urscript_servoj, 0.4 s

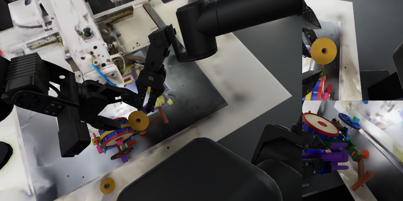R joints 43 -140 -37 -114 124 10 -54, 321 -63 215, -33 44 -84, -74 -67 -6, 17. L joints 49 137 60 -111 33 -39 -53, 286 -2 322, -29 -52 -81, -6 85 -52, 83. Camera 137 14 757, 35 -19 -92, -47 -88 0
servoj([0.7438, -2.4430, -0.6413, -1.9962, 2.1596, 0.1767, -0.9491]) # right
rq_move(214) # right
servoj([0.8605, 2.3946, 1.0486, -1.9457, 0.5677, -0.6760, -0.9330]) # left
rq_move(60) # left

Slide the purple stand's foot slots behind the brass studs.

rq_move(255) # right
servoj([0.8931, 2.4050, 1.0422, -2.0082, 0.4960, -0.6163, -0.8493]) # left
rq_move(63) # left
